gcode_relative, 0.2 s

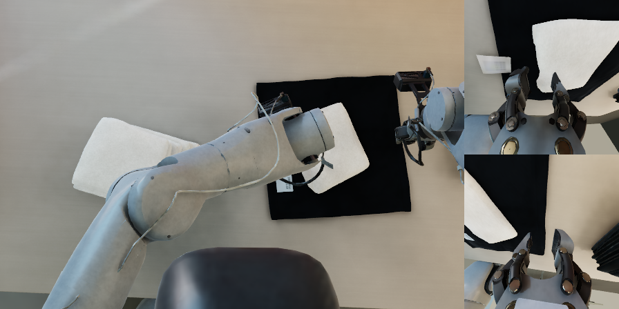R 452 -360 52, -1 9 -100, 12 -99 -9, 41. L 407 -132 37, 5 -11 -99, 42 -90 12, 41. Camera 189 7 1271, 17 1 -99, 5 -100 0

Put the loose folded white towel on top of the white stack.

T1 G91 G1 X0.0 Y0.0 Z0.0 A0.0 B0.0 C0.0 S40.3
T2 G91 G1 X1.0 Y0.5 Z-5.1 A-0.1 B0.0 C-0.5 S39.9
